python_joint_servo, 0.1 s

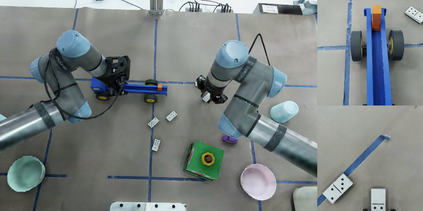R joints 40 -57 82 -79 116 104, 524 -222 28, 0 0 -100, -71 -70 0, 35. L joints -41 -131 -68 -132 -126 20, 549 115 42, 0 -35 -94, -100 1 -1, 33. Camera 195 -22 807, 35 0 -94, 2 -100 1
right.servo_j([0.699, -0.988, 1.438, -1.375, 2.023, 1.820])
right.gripper.move(0.035)
left.servo_j([-0.714, -2.293, -1.183, -2.296, -2.194, 0.342])
left.gripper.move(0.033)

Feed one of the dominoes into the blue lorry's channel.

right.servo_j([0.696, -0.987, 1.428, -1.365, 2.022, 1.822])
right.gripper.move(0.034)
left.gripper.move(0.000)
